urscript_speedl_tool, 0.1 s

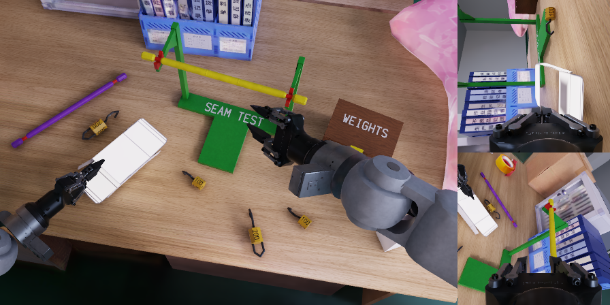R 43 824 414, -55 50 67, 16 -72 67, 34. L -294 1106 436, 68 12 72, -8 99 -9, 2. Camera 1163, 0 92 39, 100 0 0

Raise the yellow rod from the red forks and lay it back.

speedl(in_tool([-0.228, 0.061, -0.054, -0.02, -0.53, 0.08]), a=5) # right
rq_move(171) # right
speedl(in_tool([0.000, 0.000, 0.000, 0.00, 0.00, 0.00]), a=5) # left
rq_move(255) # left
